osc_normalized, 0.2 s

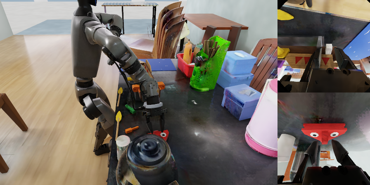R 124 -479 47, -6 -50 -86, 99 -15 1, 35. L 187 34 79, 37 -8 -93, 21 98 -1, 34. Camera -124 -886 519, 33 78 -54, 92 -39 0

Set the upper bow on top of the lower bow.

[-0.005, -0.011, -0.013, -0.005, -0.001, -0.004, 0.13, 0.002, 0.001, -0.014, 0.000, 0.000, 0.000, 0.17]
